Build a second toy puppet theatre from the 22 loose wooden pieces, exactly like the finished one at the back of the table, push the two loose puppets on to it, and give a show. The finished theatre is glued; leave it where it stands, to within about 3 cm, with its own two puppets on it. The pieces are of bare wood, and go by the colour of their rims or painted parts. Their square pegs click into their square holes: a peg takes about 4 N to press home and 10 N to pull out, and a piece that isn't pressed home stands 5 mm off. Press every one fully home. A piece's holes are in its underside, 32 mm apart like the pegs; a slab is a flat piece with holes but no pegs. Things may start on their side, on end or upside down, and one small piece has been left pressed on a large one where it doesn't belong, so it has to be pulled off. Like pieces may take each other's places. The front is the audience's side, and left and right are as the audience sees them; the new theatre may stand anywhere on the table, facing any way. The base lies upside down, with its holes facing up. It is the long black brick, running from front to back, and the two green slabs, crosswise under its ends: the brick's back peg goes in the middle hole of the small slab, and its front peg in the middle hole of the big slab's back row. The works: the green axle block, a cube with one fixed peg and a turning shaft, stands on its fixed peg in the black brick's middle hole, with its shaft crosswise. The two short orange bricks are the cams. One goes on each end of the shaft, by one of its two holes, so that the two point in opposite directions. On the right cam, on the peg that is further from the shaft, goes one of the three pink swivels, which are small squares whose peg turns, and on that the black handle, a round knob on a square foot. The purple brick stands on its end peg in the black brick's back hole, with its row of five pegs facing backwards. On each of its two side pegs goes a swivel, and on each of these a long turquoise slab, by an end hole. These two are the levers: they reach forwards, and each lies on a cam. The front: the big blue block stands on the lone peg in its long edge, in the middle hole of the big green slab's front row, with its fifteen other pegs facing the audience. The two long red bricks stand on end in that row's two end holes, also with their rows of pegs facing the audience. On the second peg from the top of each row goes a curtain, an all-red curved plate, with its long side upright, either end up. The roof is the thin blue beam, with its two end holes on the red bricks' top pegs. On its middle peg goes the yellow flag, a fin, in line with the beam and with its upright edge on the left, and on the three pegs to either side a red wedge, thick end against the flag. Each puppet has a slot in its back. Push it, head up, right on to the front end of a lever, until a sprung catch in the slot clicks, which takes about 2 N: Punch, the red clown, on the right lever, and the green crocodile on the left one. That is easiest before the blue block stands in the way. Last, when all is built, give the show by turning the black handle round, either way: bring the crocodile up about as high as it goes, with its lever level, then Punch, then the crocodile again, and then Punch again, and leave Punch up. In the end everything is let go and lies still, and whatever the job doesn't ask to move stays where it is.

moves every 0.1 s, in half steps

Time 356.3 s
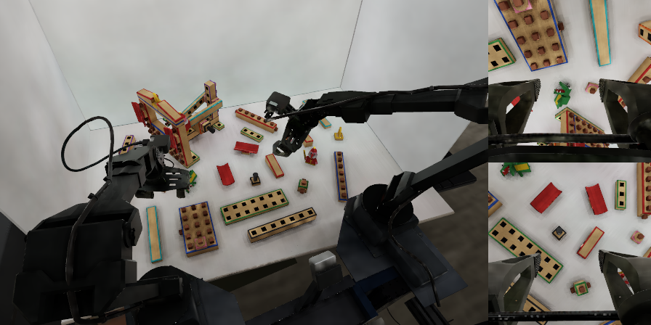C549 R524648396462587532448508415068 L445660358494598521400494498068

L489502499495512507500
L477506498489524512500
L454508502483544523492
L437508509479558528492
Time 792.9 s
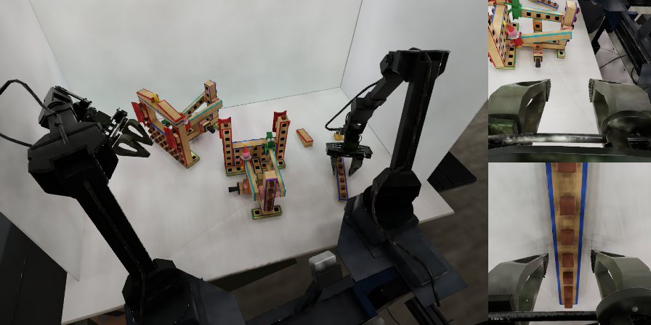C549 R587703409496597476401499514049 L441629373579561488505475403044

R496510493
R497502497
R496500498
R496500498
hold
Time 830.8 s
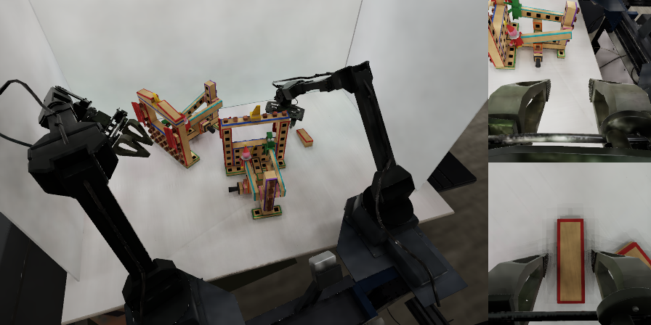C549 R542701475509596526407498537043 L441629373579561488505475403044

R500502497497500500460
R502502499499500498464
R502502499500500500470
R499500498500498500470
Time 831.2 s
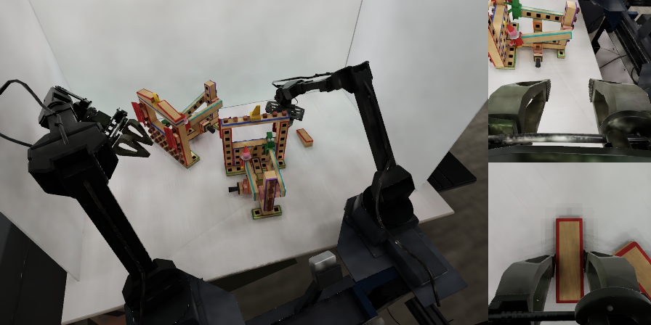C549 R542701475509596526407498537031 L441629373579561488505475403044

R500500500500498500470
hold
hold
R503480495496500498490
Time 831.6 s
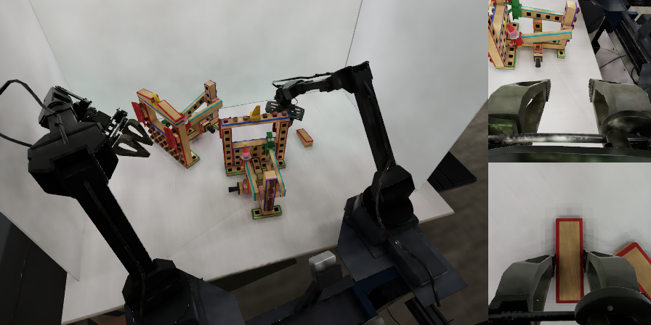C549 R542701474509596526407499537031 L441629373579561488505475403044

R505458490495500497490
R492414488495490497490
R477372491497480497490
R450348488497462500490
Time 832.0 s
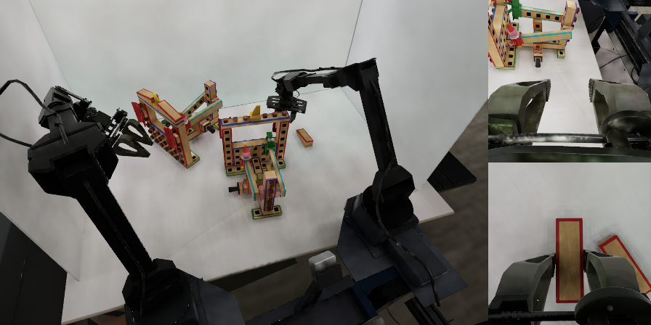C549 R542690471511597520404504529031 L441629373579561488505475403044

R426340485497446500490
R408342476498434501490
R402346469497428503490
R404352462498426504490
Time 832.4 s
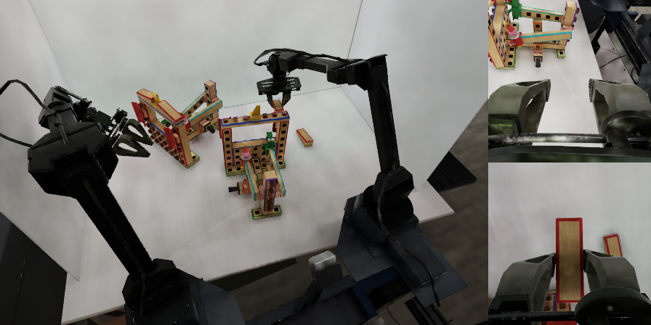C549 R530667467504598519401506488031 L441629373579561488505475403044

R407354456500426506490
R410360451500424506490
R409364444499422508490
R409370434501420510490
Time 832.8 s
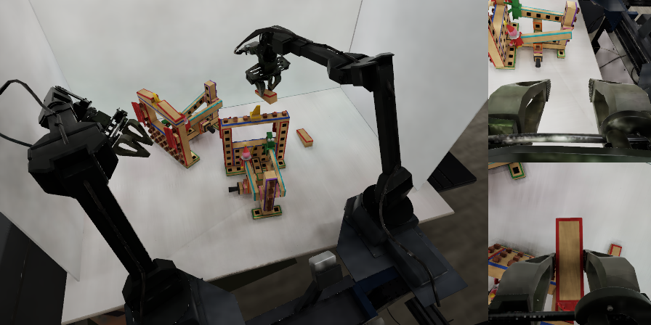C549 R516647458494599515418504443031 L441629373579561488505475403044

R410374429502420511490
R410386419502418511490
R407394411503416513490
R407418401503414513490
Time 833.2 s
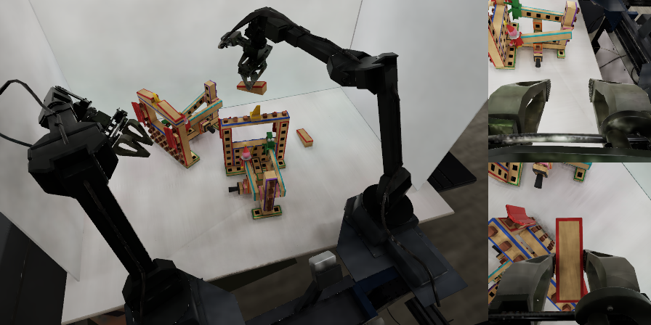C549 R502631445484598509457501410031 L441629373579561488505475403044

R407436392503412516490
R416466393502418517490
R427492394499424517490
R455536423498446513490
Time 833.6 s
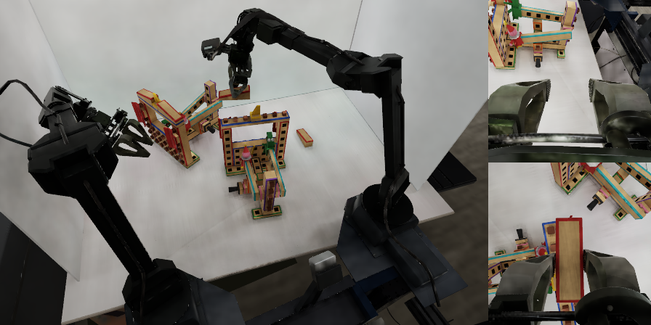C549 R489629428475597499505501400031 L441629373579561488505475403044

R478566447498464510490
R501568470495484504490
R514556483494494500490
R511526488
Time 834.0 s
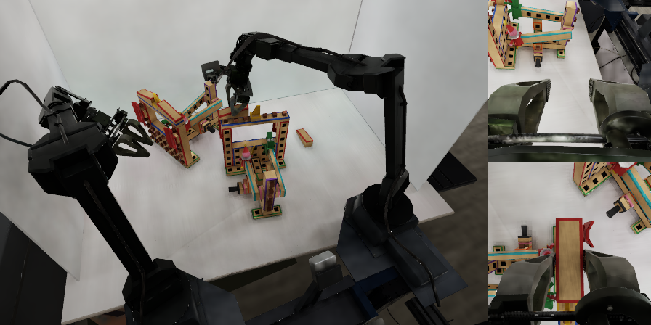C549 R489641424475597494517499401031 L441629373579561488505475403044

R505506493
R500494494
R496492493
R496490493
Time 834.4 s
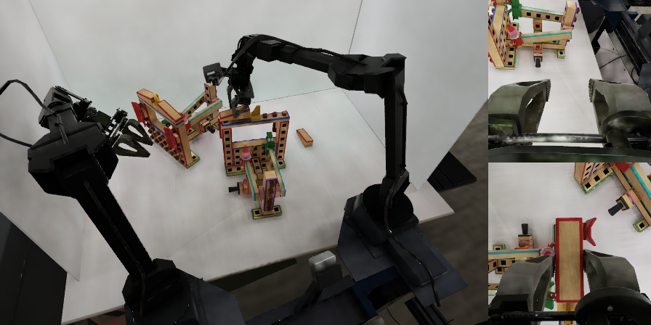C549 R490642424475597494517498401031 L441629373579561488505475403044

R496492495
R499496496
R500496497
hold
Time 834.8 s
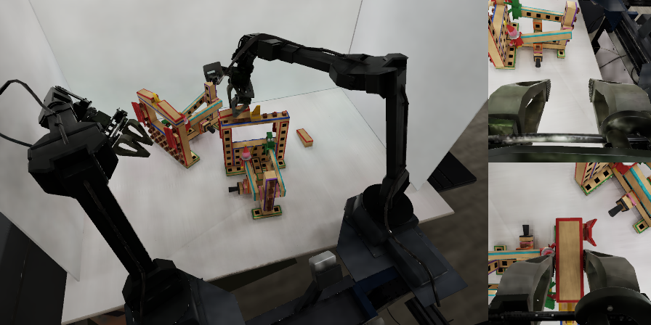C549 R490641423474596494517498401031 L441629373579561488505475403044

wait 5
R500502503500502503490
R502502506501502504490
R504506505
R507506505
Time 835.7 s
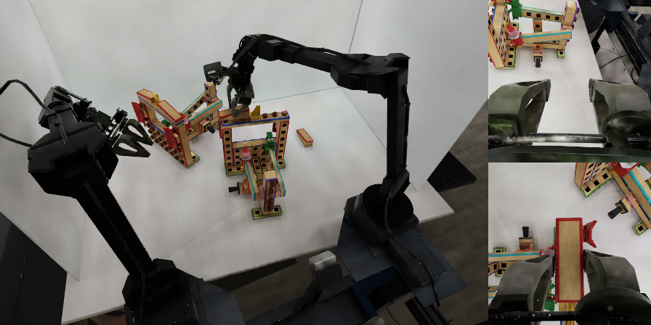C549 R490641423472596494517499401031 L441629373579561488505475403044

R508506503
R508508503
R507508502
R505508503
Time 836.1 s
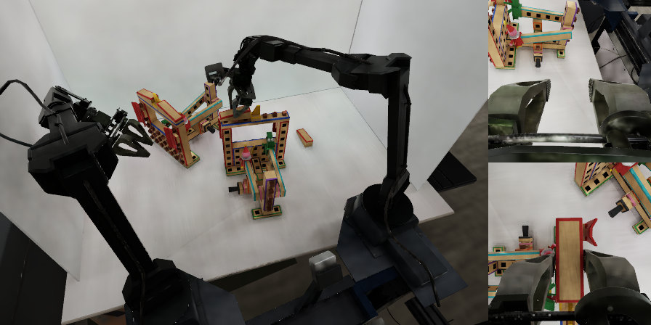C549 R490642423472596494517499401031 L441629373579561488505475403044

R504504505
R503504503
R504504502
R504504502
R503500503
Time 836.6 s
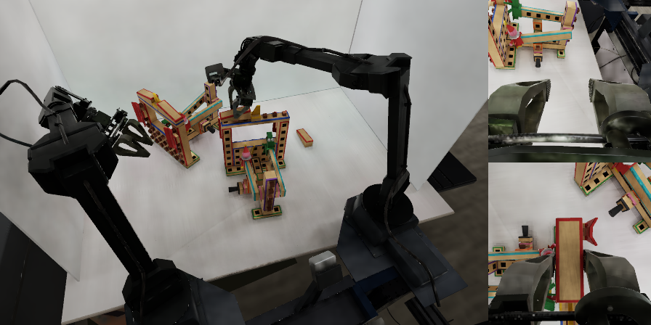C549 R491642423472596494517499401031 L441629373579561488505475403044

R503502503
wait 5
R500502500
R500504500
R500504500
R498504501
R500504500
R500506500
R500508500
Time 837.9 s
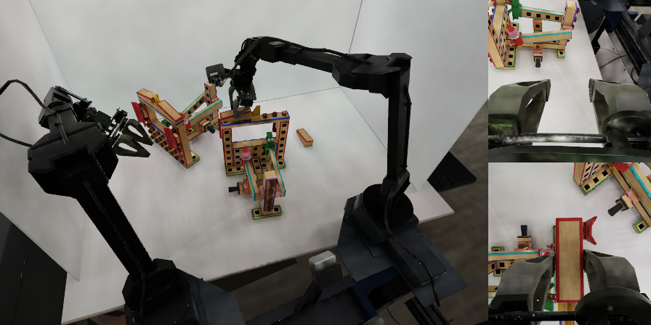C549 R491643424472596494516499401031 L441629373579561488505475403044

R500506500
R500506500
R500508500
R500508500
R500506503
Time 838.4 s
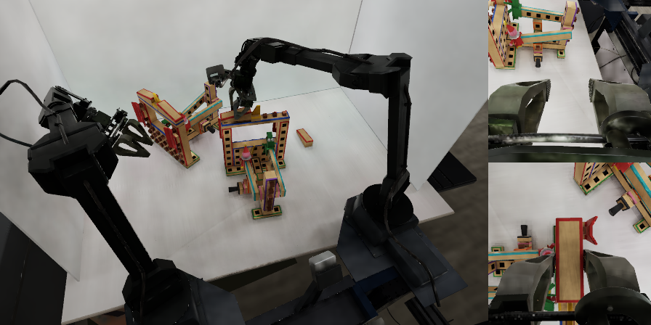C549 R491643423472596494516499401031 L441629373579561488505475403044

R501508502
R500506500
R500504503
R500504503
R500506500
R500506500
R498506501
R500504500
R500504500
R500504500
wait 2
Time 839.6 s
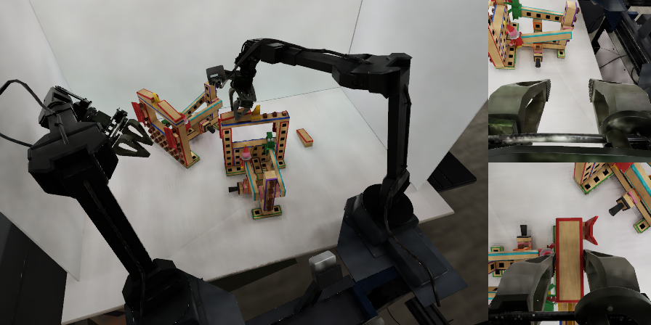C549 R491644423472596494516499401031 L441629373579561488505475403044

hold
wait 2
R501508502
R503516500497500497490
R504522499
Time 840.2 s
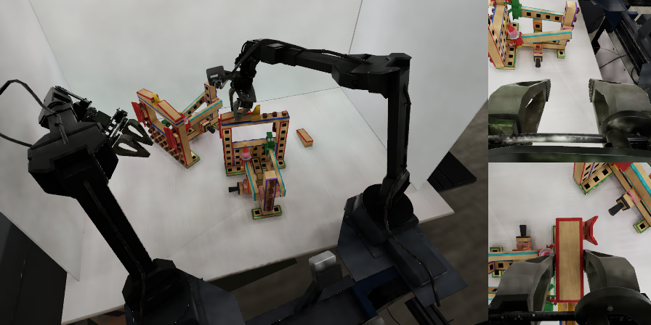C549 R491644424472596494516499401031 L441629373579561488505475403044

R507526496496500495490
R509530498495500494490
R510534494493500492490
R512540492495500491490
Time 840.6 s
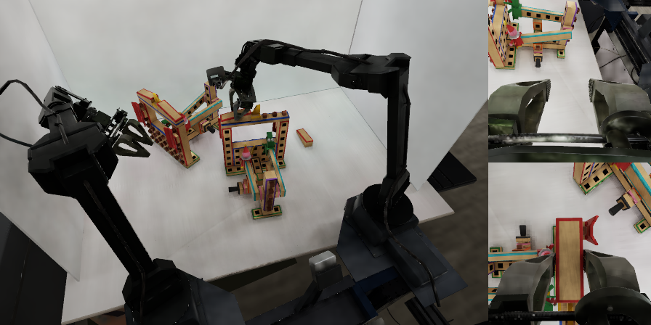C549 R491645424472596494516499401031 L441629373579561488505475403044

R513542494495498491490
R513542491494498490490
R516544491494500490490
R516546491492498488490
R518550490492498488490
R518550490492498488490
R518550490491500487490
R518550490491500487490
R518550490492498488490
R512534492495500491490
R507516496496500495490
R502506499499500498490
R498496501500500500490
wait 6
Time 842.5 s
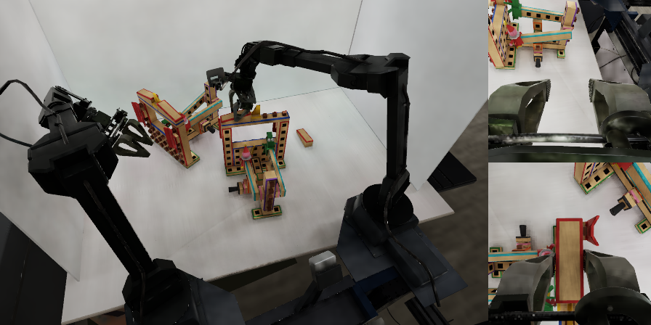C549 R491646424472596494516498401031 L441629373579561488505475403044

hold
hold
R500500500498502501514
R498500501498502501514
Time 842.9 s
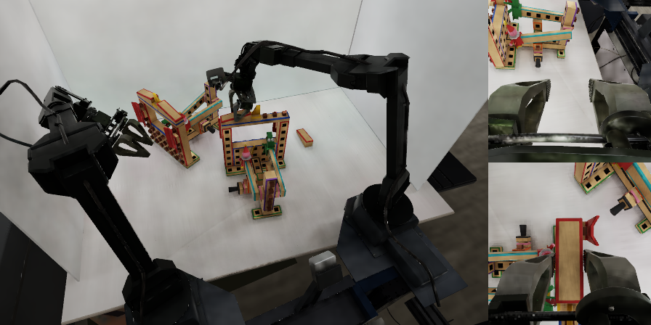C549 R491646424472596493516498401037 L441629373579561488505475403044

R500500503501502502511
R498496501
R499496498
R502496499
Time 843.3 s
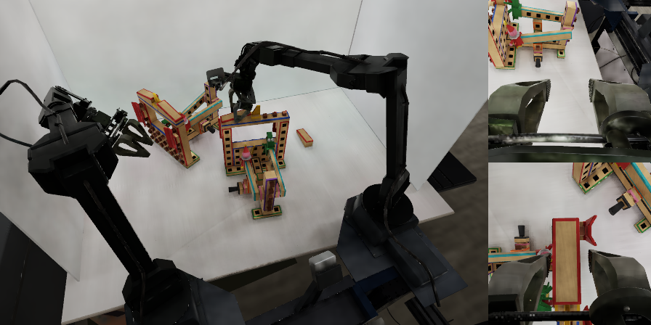C549 R491646424472596494516498401043 L441629373579561488505475403044

R502496496
R502496499
R499494498
R499494498
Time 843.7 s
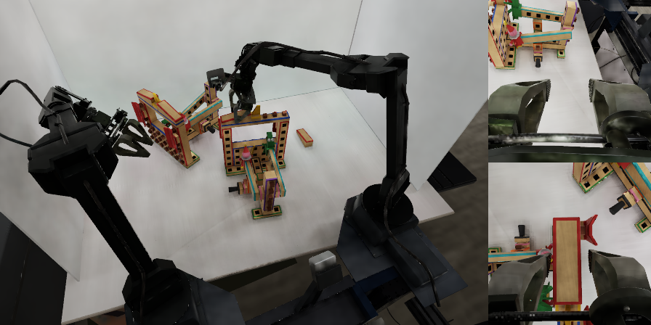C549 R491646424472596494516498401043 L441629373579561488505475403044

R500494500
hold
hold
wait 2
R509482498496500498500
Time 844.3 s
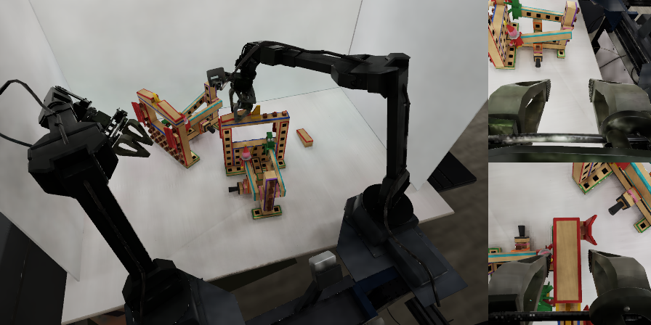C549 R491646424472596494515498401043 L441629373579561488505475403044

R519464497495500497500
R529438506496504498500
R534418518499508498500
R558412545497532500506
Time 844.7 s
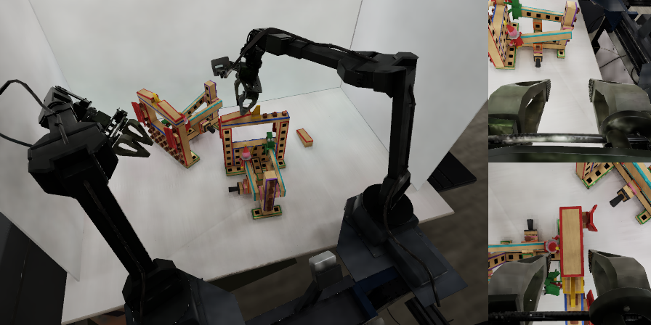C549 R495638424474596491514495401043 L441629373579561488505475403044

R580418566496554498506
R596444587496572498505
R603466596496578498500
R598508598495576497500
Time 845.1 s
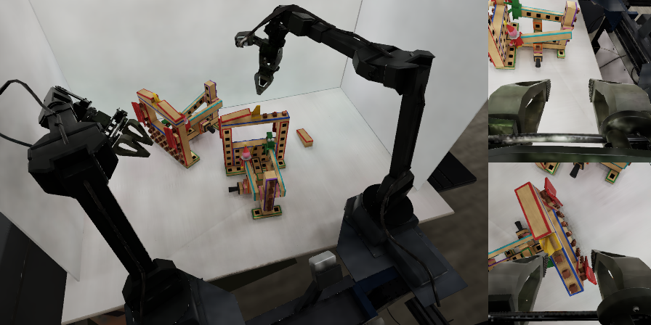C549 R513628438473596498467489406050 L441629373579561488505475403044

R592536600495574494500
R589572595494568490500
R587600586492562488500
R593624571491556487500
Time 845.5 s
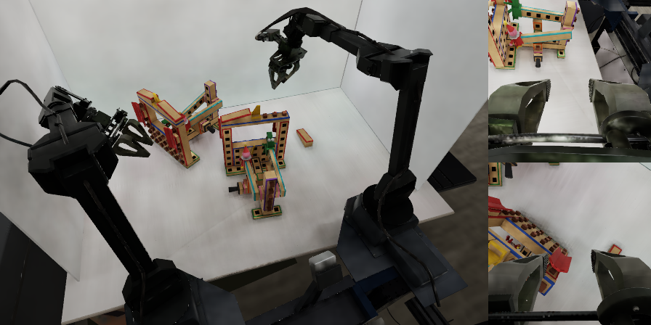C549 R529638454478597506431489429050 L441629373579561488505475403044

R598634558491554484500
R601640540490550482500
R602642526490546482500
R600642512490540482500
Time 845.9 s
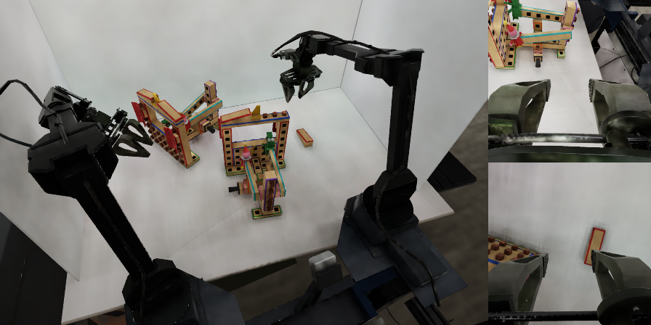C549 R546660462488599507411492455050 L441629373579561488505475403044

R596642502491536484500
R580640489490528485500
R567636482491522487500
R541612478489510491500
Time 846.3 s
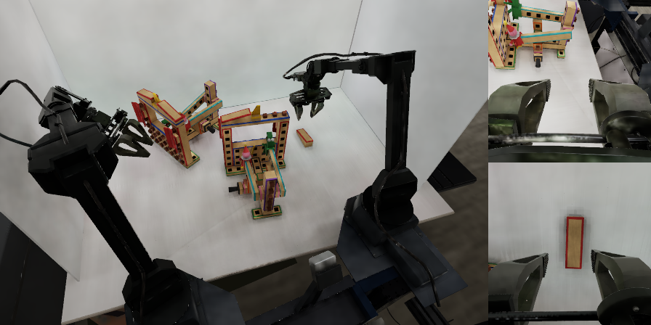C549 R558681461496600504404497472050 L441629373579561488505475403044

R520590477489502494500
R511558482492498497500
R508534488495498497500
R505520493
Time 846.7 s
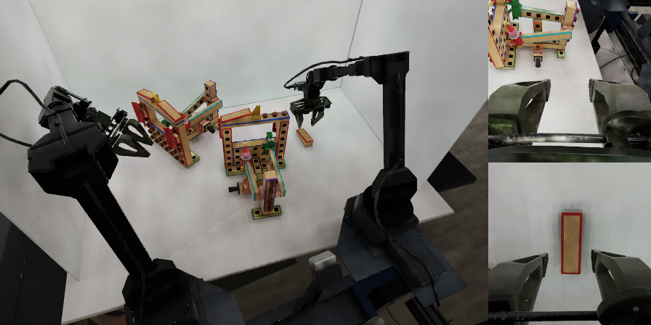C549 R560688459497600502404498473050 L441629373579561488505475403044

R505516493
R505516493
R505516493
R503512495
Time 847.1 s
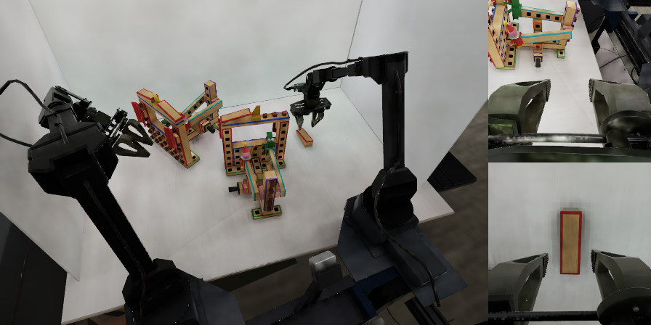C549 R560690459498600501404498472050 L441629373579561488505475403044

R502508496
R500504497
hold
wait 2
R500516503503500500500
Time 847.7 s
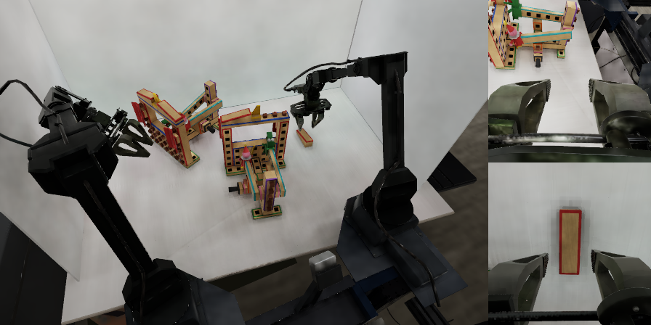C549 R560691459498600500404498472050 L441629373579561488505475403044

R500532506504502502500
R501544504
R498550501
R502548499500500500500
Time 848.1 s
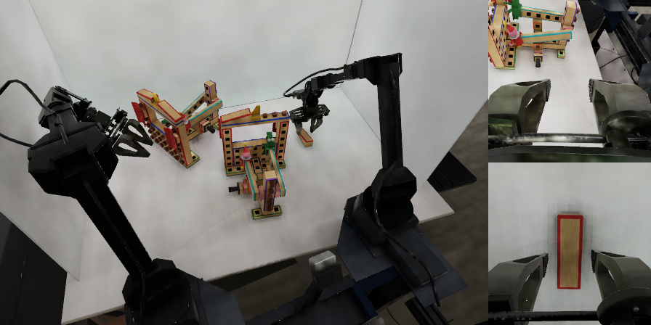C549 R560699459498600502404499472050 L441629373579561488505475403044

R502544496497500500500
R502526496
R502510499
R500498506
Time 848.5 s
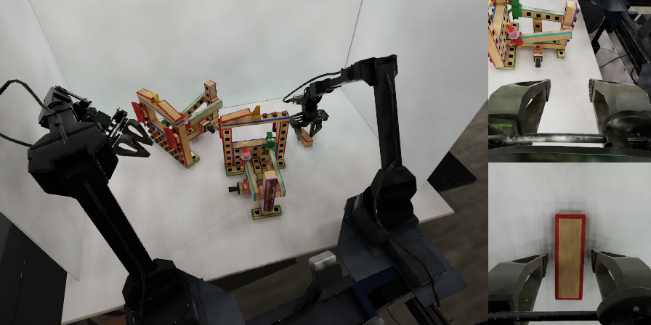C549 R561703458498600500404499472050 L441629373579561488505475403044

R498498504
R500498503
R498498504
R500498503
R500498503
R500498503
R500498503
R501498504
R500498503
R501498504
R500498503
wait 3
R501498502500502500460
R501500502500502500460
R503500500500502500464
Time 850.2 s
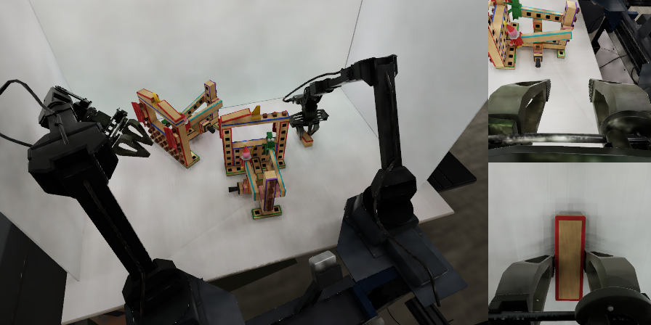C549 R560703459498600500404498472031 L441629373579561488505475403044

R500500500500500500470
R500500500500500500470
R500500500500500500470
R502476493496502498490
R502454487493502498490
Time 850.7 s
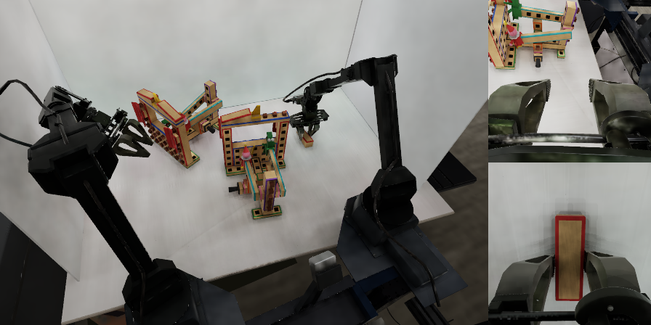C549 R561703457499600498404498473031 L441629373579561488505475403044

R494404490495508497490
R483366496500512497490
R469338501502524496490
R458330497503534495490
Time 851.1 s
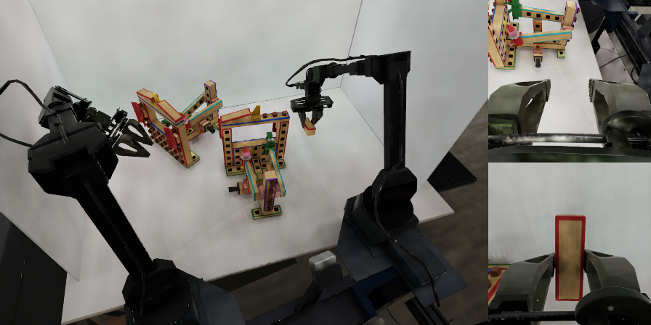C549 R560685456500600495401499484031 L441629373579561488505475403044

R447326488505542493490
R447326482508548493490
R445330473510554494490
R447336466510558494490
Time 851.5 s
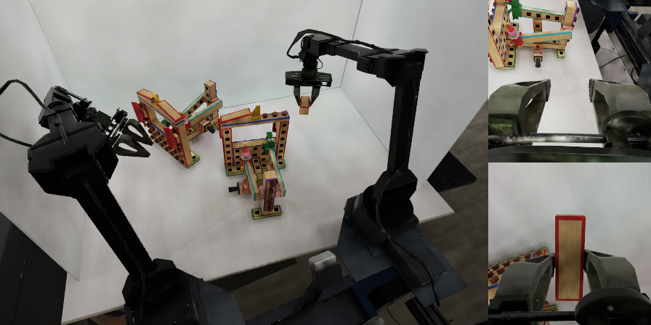C549 R553657453502600496402503518031 L441629373579561488505475403044

R442352457512566495490
R437364451513574497490
R428396444514586501490
R422422440513594502490
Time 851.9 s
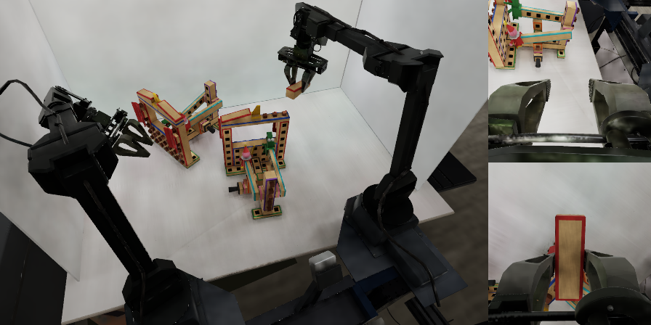C549 R542633443503600501429501570031 L441629373579561488505475403044

R417460440511596504490
R414488440508596506490
R427530446505572506490
R443562452503550503490
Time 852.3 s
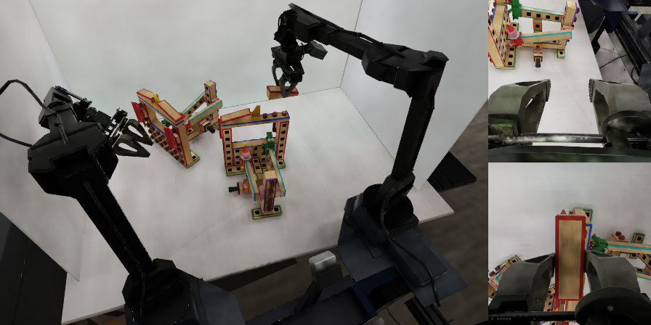C549 R529633434500600504478496598031 L441629373579561488505475403044

R470570465499524498490
R491564471496504495490
R499544480496496495490
R500526487496498495490
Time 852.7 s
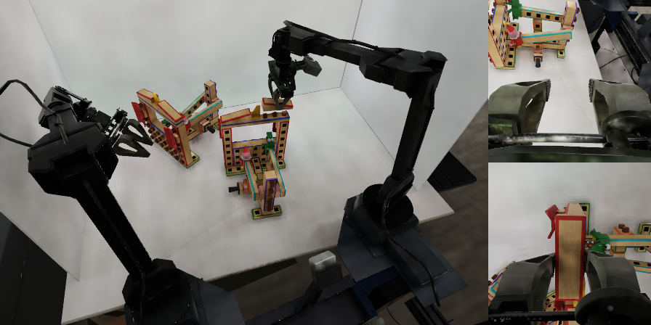C549 R526640431500600504485496599031 L441629373579561488505475403044

R499518490496498495490
R499514490496498495490
R499514490496496495490
R498514491
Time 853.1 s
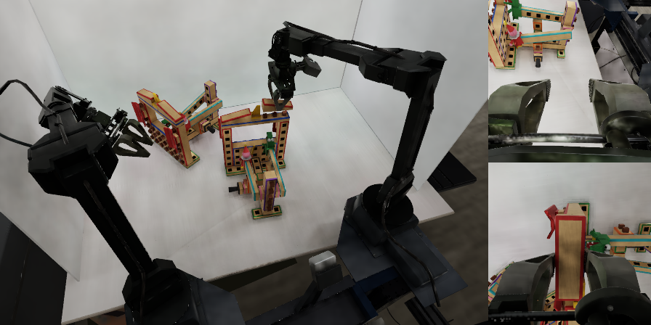C549 R526641430500600503485497599031 L441629373579561488505475403044

R498512491
R500508494
R502504499
hold
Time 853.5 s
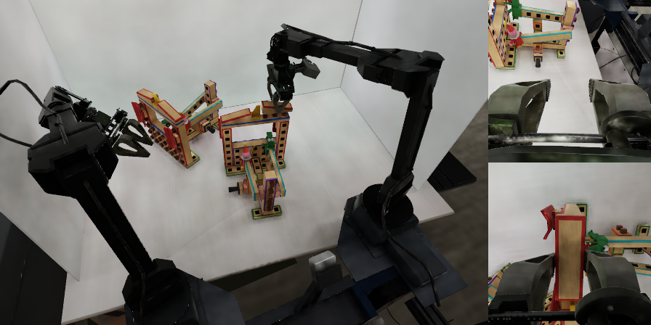C549 R526643430501600502484498599031 L441629373579561488505475403044

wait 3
R496502495
R492504494
R493504495
R495504497
